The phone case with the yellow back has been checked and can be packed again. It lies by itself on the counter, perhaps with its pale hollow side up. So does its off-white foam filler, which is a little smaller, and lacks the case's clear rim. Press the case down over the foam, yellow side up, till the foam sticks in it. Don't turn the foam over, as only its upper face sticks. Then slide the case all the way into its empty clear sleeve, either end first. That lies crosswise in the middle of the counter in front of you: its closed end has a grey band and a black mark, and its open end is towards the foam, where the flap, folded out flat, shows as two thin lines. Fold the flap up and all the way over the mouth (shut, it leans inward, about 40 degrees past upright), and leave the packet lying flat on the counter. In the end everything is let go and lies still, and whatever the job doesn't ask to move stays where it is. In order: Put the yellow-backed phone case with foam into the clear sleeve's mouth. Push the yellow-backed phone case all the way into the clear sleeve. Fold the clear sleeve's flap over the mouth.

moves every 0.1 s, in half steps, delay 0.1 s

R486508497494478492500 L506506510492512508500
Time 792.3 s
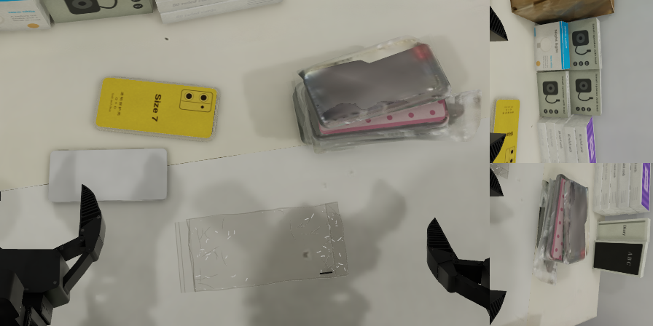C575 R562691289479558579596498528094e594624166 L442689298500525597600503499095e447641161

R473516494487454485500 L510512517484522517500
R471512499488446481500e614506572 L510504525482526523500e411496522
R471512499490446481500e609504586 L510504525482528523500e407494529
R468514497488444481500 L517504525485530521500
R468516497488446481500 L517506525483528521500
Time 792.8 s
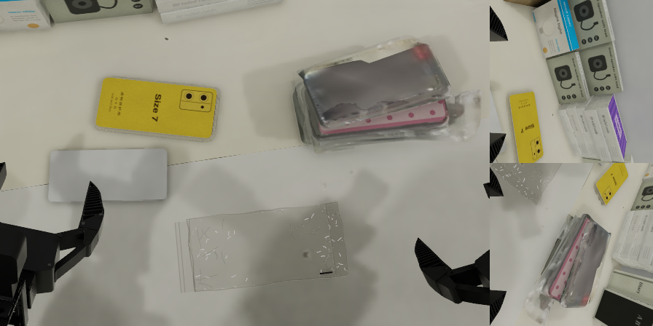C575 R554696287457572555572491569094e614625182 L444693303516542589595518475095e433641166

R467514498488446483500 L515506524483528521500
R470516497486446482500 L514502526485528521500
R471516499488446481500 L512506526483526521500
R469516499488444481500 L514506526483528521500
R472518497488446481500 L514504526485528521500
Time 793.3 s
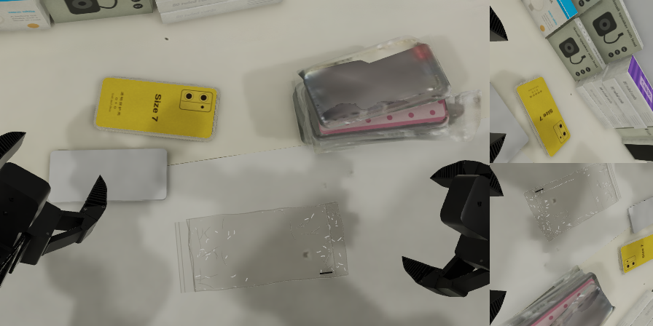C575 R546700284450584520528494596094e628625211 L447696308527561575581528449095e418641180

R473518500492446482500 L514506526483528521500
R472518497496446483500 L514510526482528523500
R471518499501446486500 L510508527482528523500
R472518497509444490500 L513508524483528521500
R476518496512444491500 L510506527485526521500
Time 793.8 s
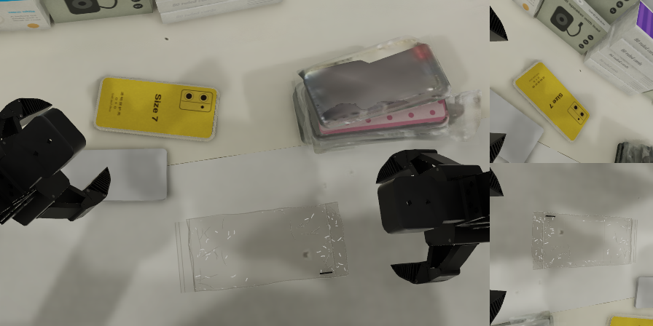C575 R538705284459591497478493597094e628625235 L450699313530578555560530426095e408638200

R477518494514444491500 L512510526482526523500
R474518496518446494500 L510508527482528523500
R474518496518446494500 L510508527483528521500
R476518496516446494500 L508508527482526523500
R476516498518444494500 L512510526482528523500
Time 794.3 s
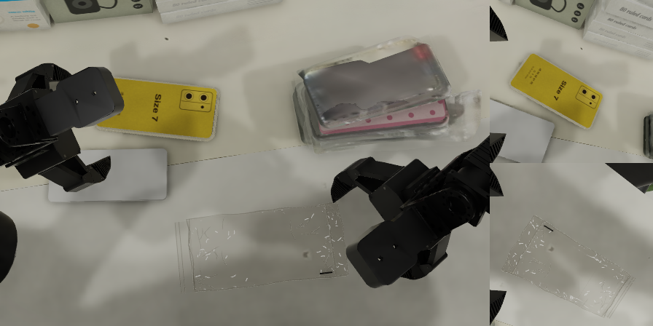C575 R532709282468594492432483572094e623627244 L453703318524591534534525409095e406634221

R476516498518444492500 L512508526483528521500
R474516496518446492500 L508510527483528521500
R474516498518446494500 L508510527482528523500
R476518496516444494500 L509510525482526523500
R476516498516444494500 L510508525482526523500
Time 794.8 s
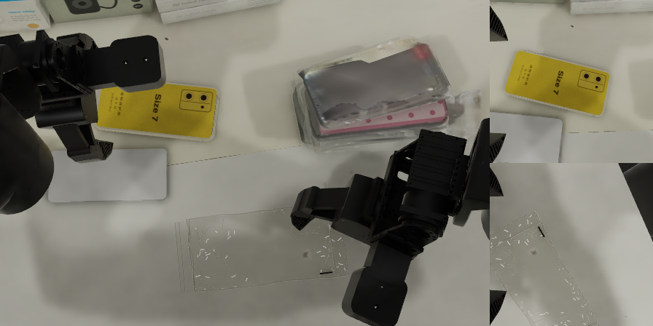C575 R525713281477597494406479525094e616630253 L456706323512598512506512401095e412629240

R475516500518446494500 L508510527482526523500
R475516500518446494500 L508510527483528521500
R486510499509468496500 L502504517489516512500
R496502501502492499500 L496500509497504505500
hold
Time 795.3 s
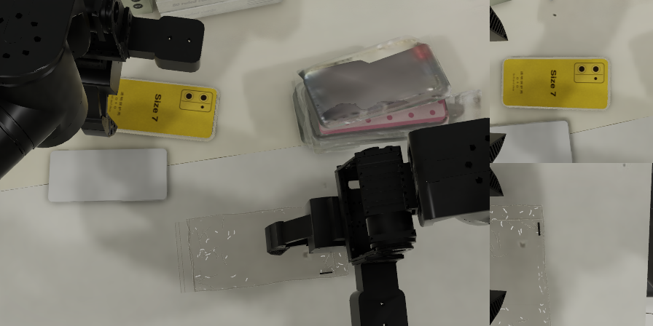C575 R521715280482598498402482490094e609631260 L457708327500600500489500401095e420626253

hold
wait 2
L500524502
L497544503
L496550499
L499530498
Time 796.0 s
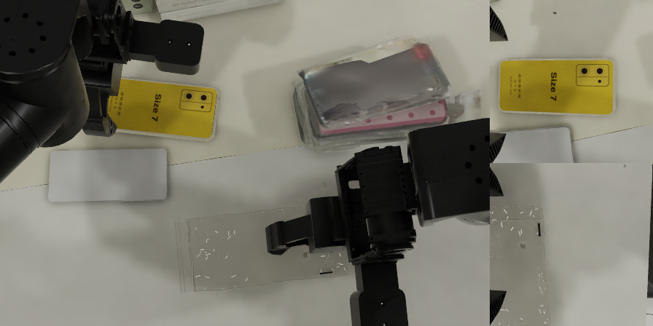C575 R521715280482598498402482490094e609631260 L457714328500600500488500401095e422627254

L499524498
L500524500
L500526498
L500522498
L499520498
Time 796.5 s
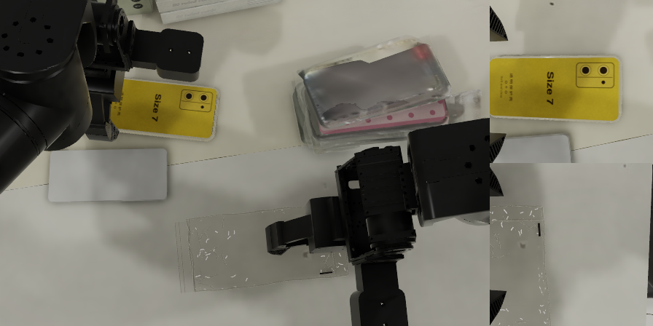C575 R521715280482598498402482490094e609631260 L456719329500600500488500401095e425628254

L500516498
L503514497
L503516497
L501516496
L501512496500498500479
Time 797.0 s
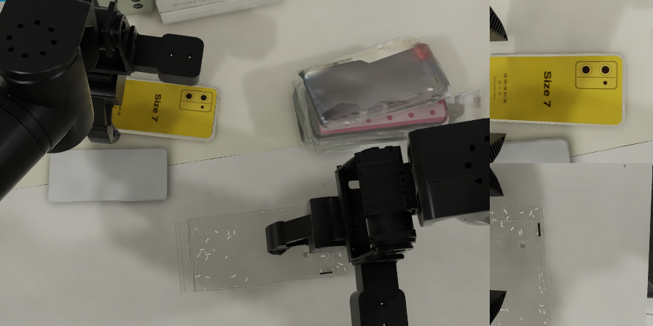C575 R521715280482598498402482490094e609631260 L456722329500600500488500401095e427629254

L500506498500498498479
L502504499500500498469
L500502498500500500479
L499502498500500500486
L498502500500500500486
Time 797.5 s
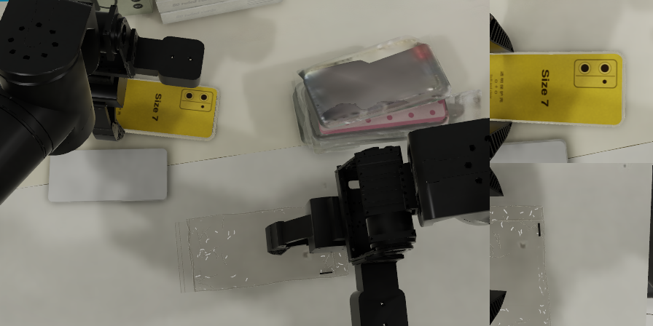C575 R521715280482598498402482490094e609631260 L456723329500600500488500401074e426629254

L498502500500500500486
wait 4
L495470495
L490440491500496500490
L475430486502492499490
L462436477502490499490
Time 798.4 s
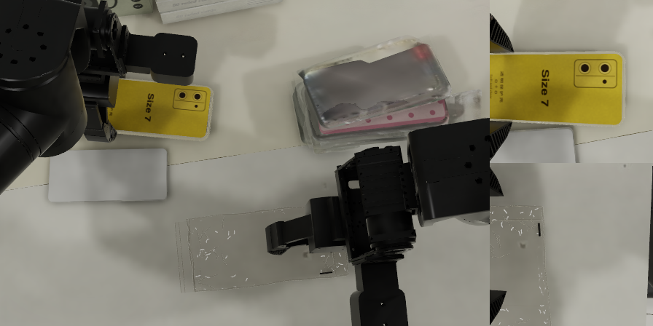C575 R521715280482598498402482490094e609631260 L453714326500600500492500400074e421628251

L459460472500490500490
L474476479500494500490
L481486483500496500490
L482488488500496498490
L486490489500496498490
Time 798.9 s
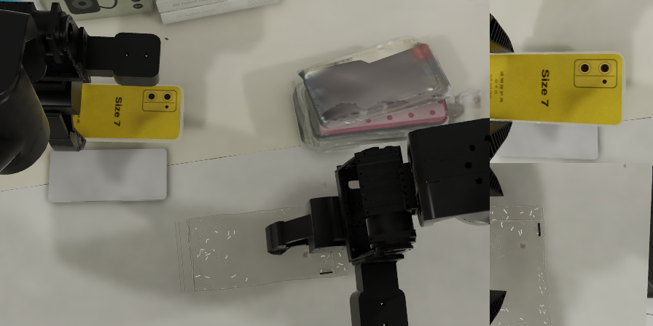C575 R521715280482598498402482490094e609631260 L445709321500600500498500400074e412626246

L490492491
L494492492500498500490
L492492492
L491492494500496500490
L491492494
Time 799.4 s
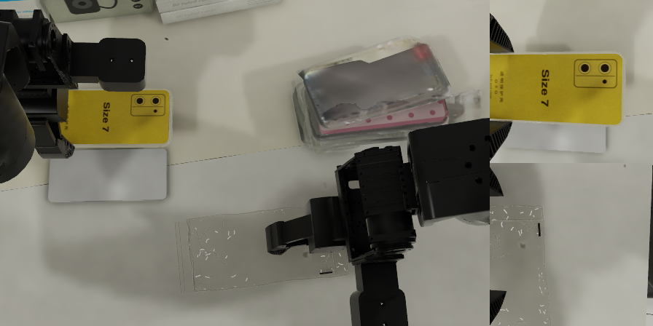C575 R521715280482598498402482490094e609631260 L442707318500600500501500400074e409626243

L497494497
L500496500
L502496500
L502496500
L502496500
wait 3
L499512479505500497490
L496526456510500494490
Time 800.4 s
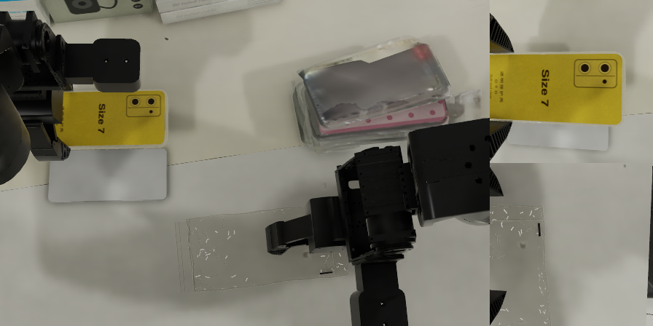C575 R521715280482598498402482490094e609631260 L441707318500600502502502400074e407626240

L494538439510500494490
L498532446507502496490
L501524461505502497490
L501520471505500497490
L499520477
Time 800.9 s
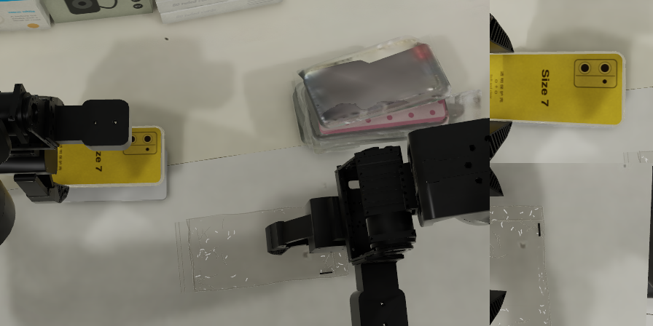C575 R521715280482598498402482490094e609631260 L440714307504599509502509400074e402627229

L499518479502500499490
L502514484
L501510488
L501510494500500498490
L500512498
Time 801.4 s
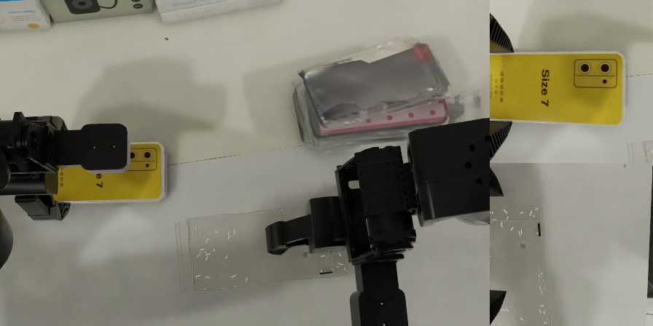C575 R521715280482598498402482490094e609631260 L440717303505599511502511401074e401628226

L499516496
L501518496
L503514497
L503508497
L504504499
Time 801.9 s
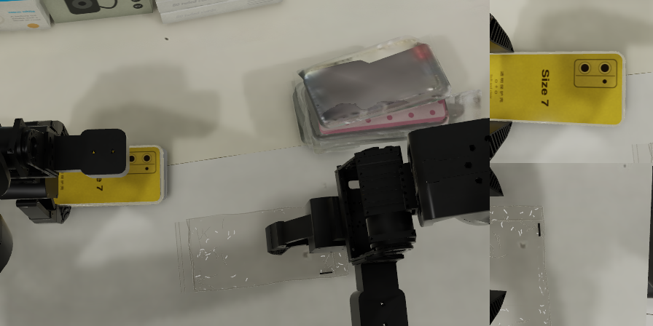C575 R521715280482598498402482490094e609631260 L439720303505599511502511401074e402628225

L504502499
L502502499
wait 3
L500504498
L500506500
L500506500
L502506500
L502506500
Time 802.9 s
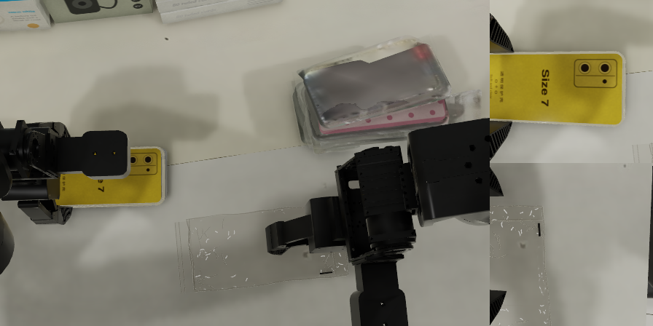C575 R521715280482598498402482490094e609631260 L440721303505599511502511401074e402629225

L502508500
L500500500
L500500500
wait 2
L502500500
L506498499
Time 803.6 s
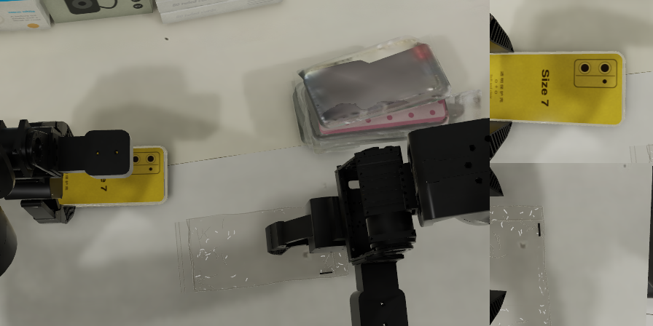C575 R521715280482598498402482490094e609631260 L440721303505599511502511401074e403629226

L513500499
L514500501501500502490
L510502502501500506490
L510504502500500510490
L507504506498500508490
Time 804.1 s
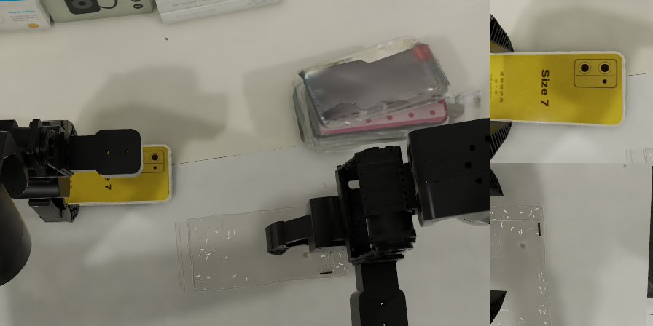C575 R521715280482598498402482490094e609631260 L442721304500599512502512401074e404630227

L506504508
L497498514
L498502508492500500490
L499504504484500500490
L499506504485500501490
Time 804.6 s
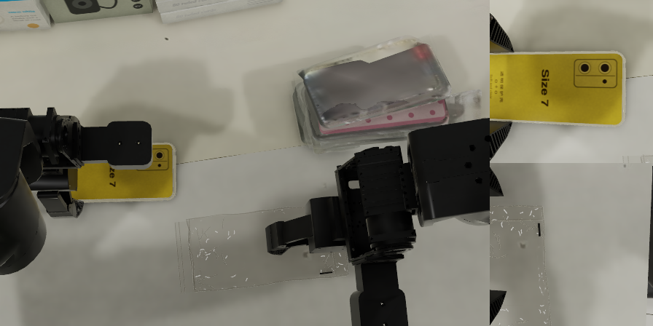C575 R521715280482598498402482490094e609631260 L443722305499600504502504400074e407631231

L499506504490500500490
L497506503
L497506503
L499506498
L499506498
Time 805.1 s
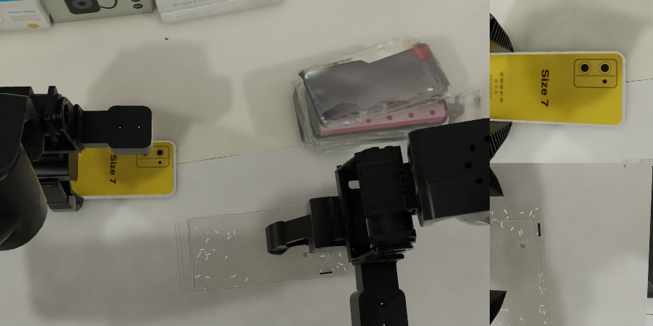C575 R521715280482598498402482490094e609631260 L443723306500600500502500400075e408631233

L499506498
L499506498
L499506498
L499506496
L499506496
L499506496
L496486481
L496466466
L494466449500498500490
L493476441502496500490
L496488450
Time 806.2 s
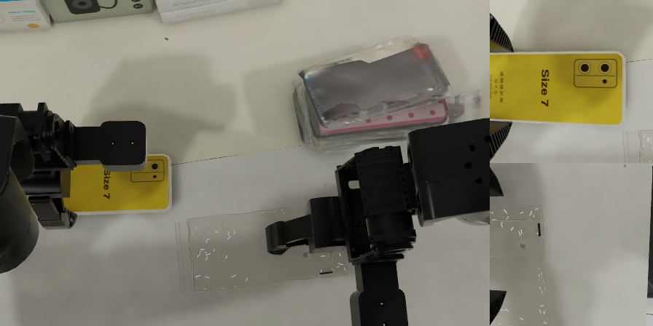C575 R521715280482598498402482490094e609631260 L441718296499600499504499400075e403629228

L496494450500496498490
L493496445
L492498440500496500490
L498498458
L497498469
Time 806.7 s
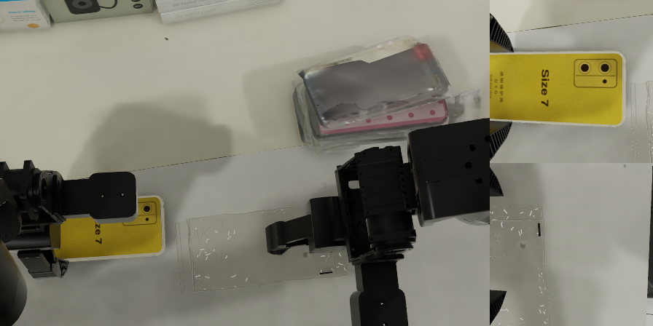C575 R521715280482598498402482490094e609631260 L440717282499600499506499400075e398627218

L496498474500498500490
L495500478
L496500483
L497500485502498500490
L497498487
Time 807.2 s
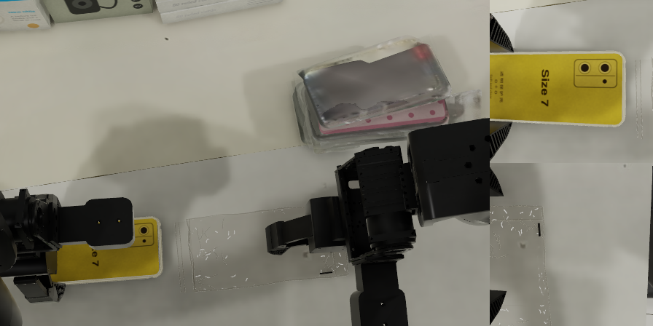C575 R521715280482598498402482490094e609631260 L439718276499600499508499400075e396625214

L496498489
L496498489
L498498491500498498490
L497498495
L498498501
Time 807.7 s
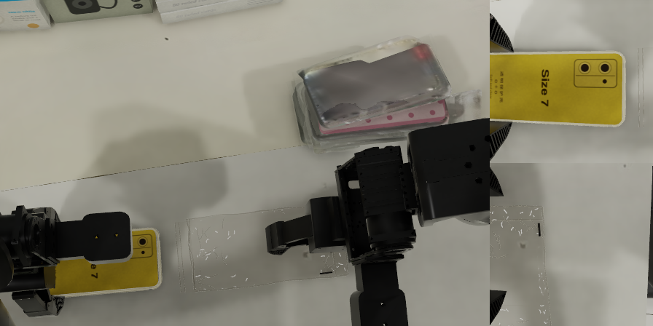C575 R521715280482598498402482490094e609631260 L439718273500600499509499400075e395624212

hold
L499498504
L499498504
L499498504
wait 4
R497520503 L515508499500498502490
R495538505 L529516499501498504490
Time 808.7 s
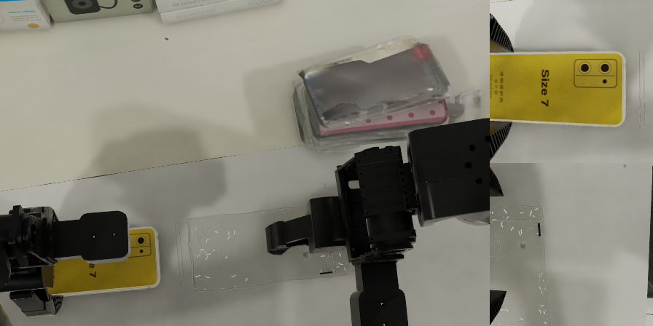C575 R520717281482598498402482490094e608631260 L439718274499600500510500400075e396625212

R498542501 L538518497
R499536498 L529514499
R500528498 L524510502
R501522496 L524506502
R501512496 L526504502
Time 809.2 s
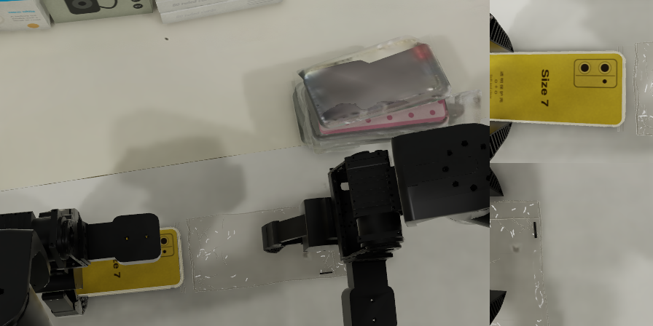C575 R520724282482598498402482490094e605633260 L447721274498600500510500400075e401631215

R499504494 L528502505
R499502494 L528500503
R499502494 L528500503
R499502496 L532500503
R499502496 L536500504
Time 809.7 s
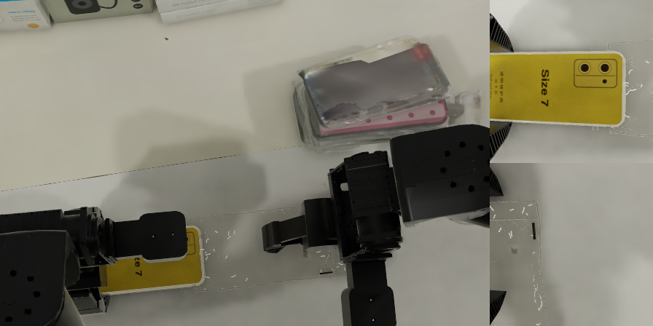C575 R520725282482598498402482490095e605633260 L454721274498600500510500400075e405634218

R501502496 L542502504
R501502496 L548502505
L552502506
L552500506
L546500505
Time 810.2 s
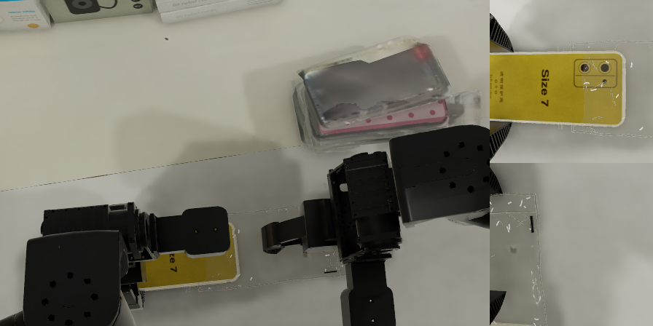C575 R520725282482598498402482490095e605634260 L465722276498600500510500400075e412639223

L540500505
L530500505
L518500502e517512498
L514500501e516512494
L516502500
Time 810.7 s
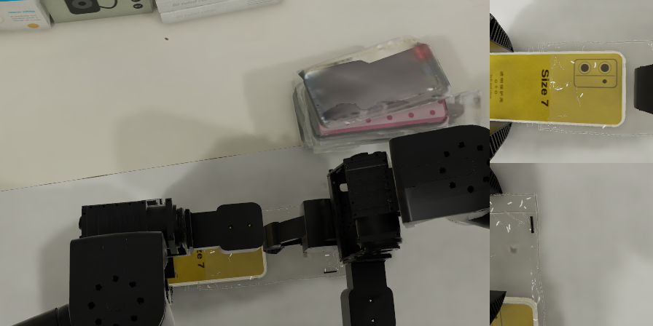C575 R520725282482598498402482490095e605634260 L472722276498600500509500400075e418642226

L518502502
L516500502
L516500502
L516500502
L512500503e512510491
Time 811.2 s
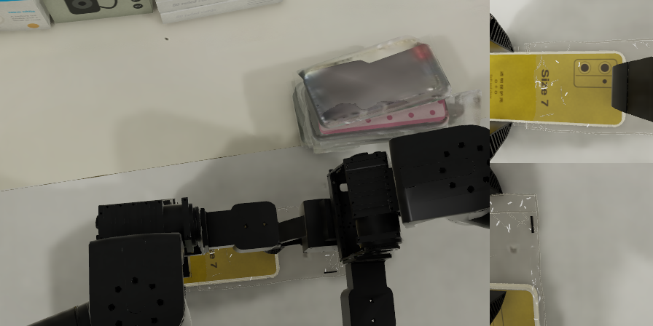C575 R520725282482598498402482490095e605634260 L476722277498600500510500400075e421644227

L506500501e509508488
L503502497
hold
hold
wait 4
L498498500500500498514
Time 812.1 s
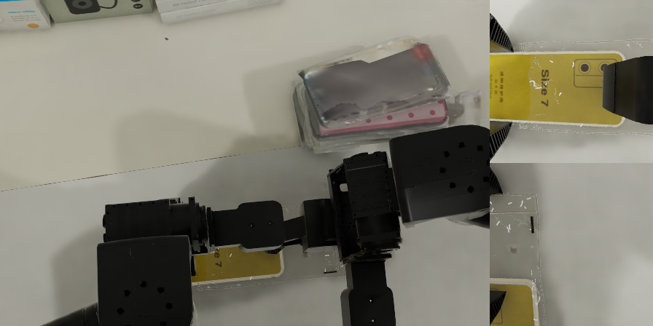C575 R520725282482598498402482490095e605634260 L477722277498600500509500400075e422645226

L498496500500500498512
L490482500500504498509
L486470499503510497500
L486474505512530491494
L493484504518550486494
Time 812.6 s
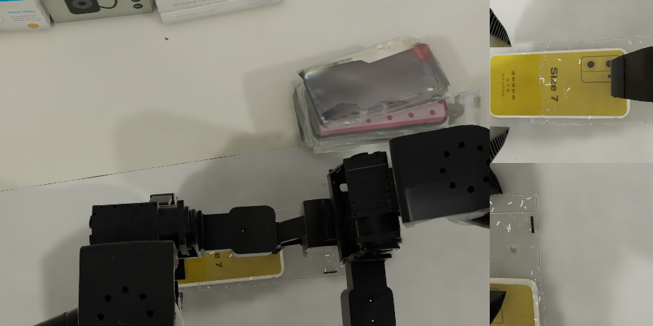C575 R520725282482598498402482490095e605634260 L475718277502600504498504400084e416641223

L492488498518556484489
L494488499519556482492
L492488500519556482489
L490488500520556484492
L488490505522556485490
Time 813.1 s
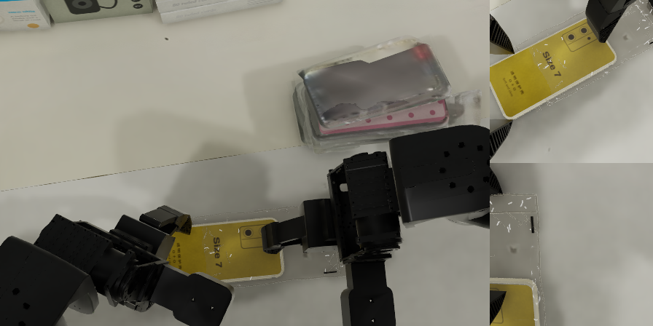C575 R520725282482598498402482490095e605634260 L475715277524596515450525417069e399629216

L489494504520558484493
L487498501518558486491
L486498505520556486494
L486498505520556484491e494488515
L487498503520556484494e501496521
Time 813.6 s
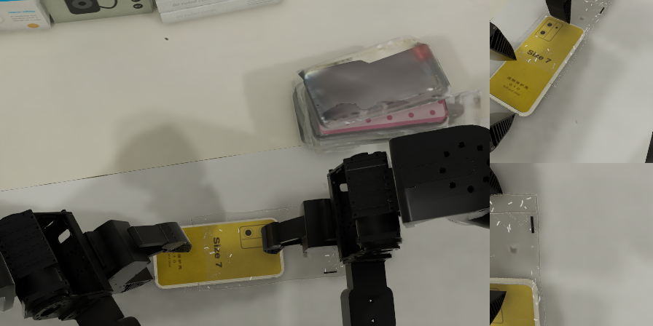C575 R520725282482598498402482490095e605634260 L474715276546588512421547461058e393620218

L490498508518550486492
L492500508515544487495
L502508509510524494500
L509514506502508499500
L529508501
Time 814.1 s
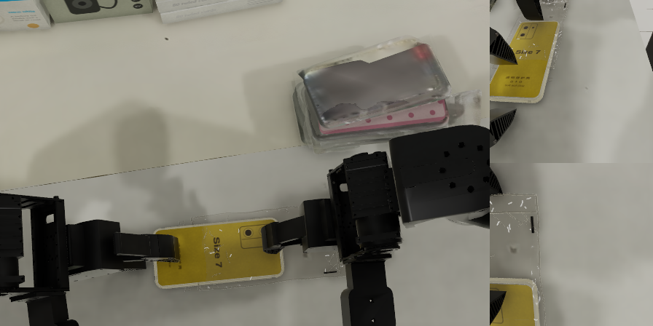C575 R520725282482598498402482490095e605634260 L474716277556582506418557491051e395621224

L534502502
L540498503
L539498501
L531498499
L525496498
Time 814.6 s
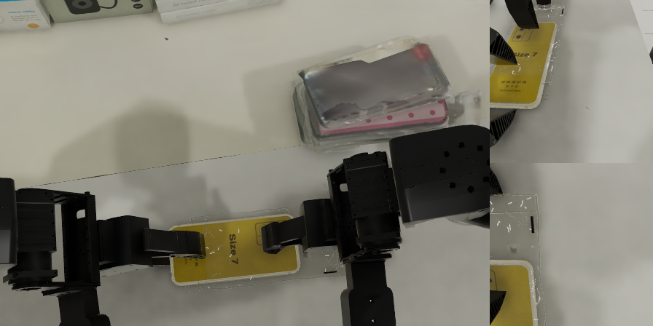C575 R520725282482598498402482490095e605634260 L482717278556582506418557491051e398624227

L521496497
L523496497
L527498498
L531498499
L531498499
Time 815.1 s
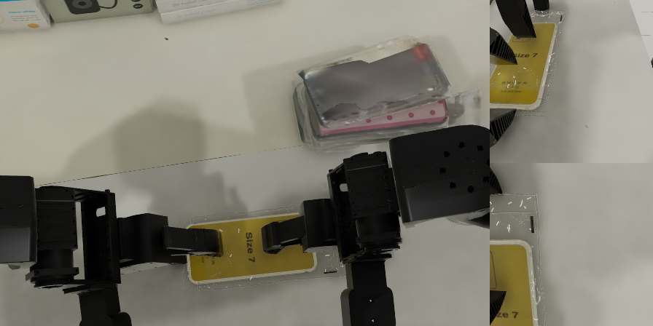C575 R520725282482598498402482490095e605634260 L488716279556583506418556491051e401626228

L531498499
L529498499
L527498498
L519498498
L515500497
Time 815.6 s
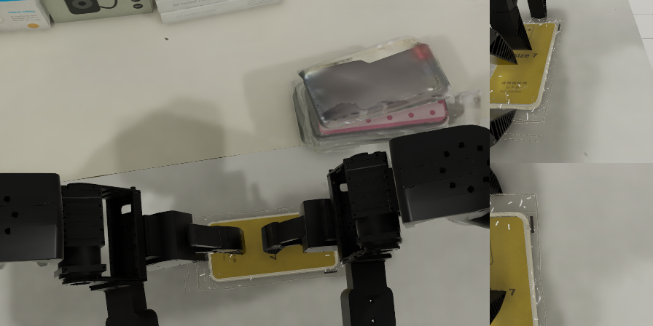C575 R520725282482598498402482490095e605634260 L493716279556583506418556492051e403628229

R500502498500500498500 L497498495
R502504499501500496500 L481496491
R502504499499500494500 L455498491
R502506499500500490500 L440498492
R504506499500500490500 L449500498
